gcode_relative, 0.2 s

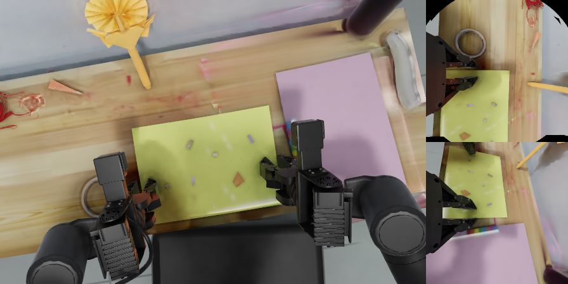R 323 -79 21, 31 24 -92, 13 -97 -21, 27. L 273 200 17, 33 6 -94, 19 -98 0, 26. Camera 301 5 852, 8 6 -100, 0 -100 -6

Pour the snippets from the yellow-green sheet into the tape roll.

T1 G91 G1 X0.0 Y0.0 Z0.0 A0.0 B0.0 C0.0 S19.9
T2 G91 G1 X0.0 Y0.0 Z0.0 A0.0 B0.0 C0.0 S26.3
